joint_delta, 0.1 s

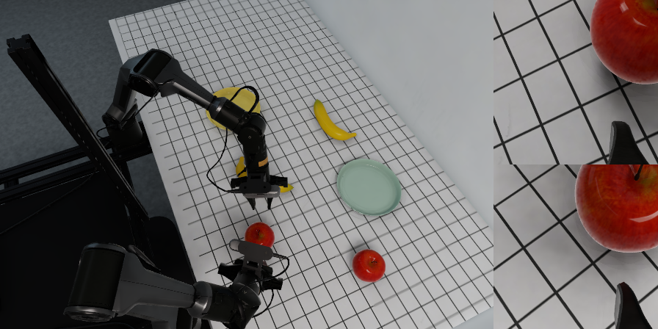R joints -25 68 -20 49 50 -111, 194 -242 75, 32 50 -81, 80 -59 -4, 35. L joints -48 120 -93 -25 52 83, 274 -109 78, -9 -47 -88, -90 42 -14, 34. Camera 100 -429 918, 19 46 -86, 92 -38 0

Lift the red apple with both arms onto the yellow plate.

R591564535610386436499 L477527527490432500499
